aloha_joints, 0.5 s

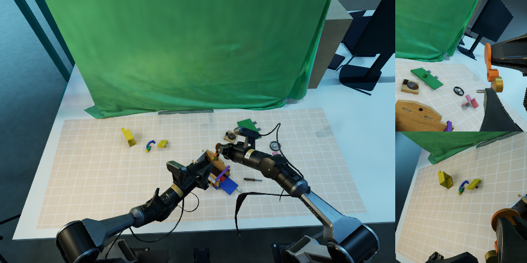R joints 32 76 -61 29 25 13, 322 -46 275, 59 60 -53, 20 -75 -63, 6. L joints -53 76 -30 -5 -42 -24, 266 8 254, 69 -72 -3, -61 -61 50, 31. Camera -112 33 1027, 56 0 -83, -2 -100 -2
[-0.928, 1.321, -0.518, -0.083, -0.724, -0.423, 0.31, 0.552, 1.333, -1.068, 0.513, 0.440, 0.233, 0.06]

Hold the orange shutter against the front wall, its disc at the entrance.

[-0.928, 1.321, -0.518, -0.083, -0.725, -0.423, 0.31, 0.563, 1.325, -1.060, 0.500, 0.418, 0.241, 0.00]
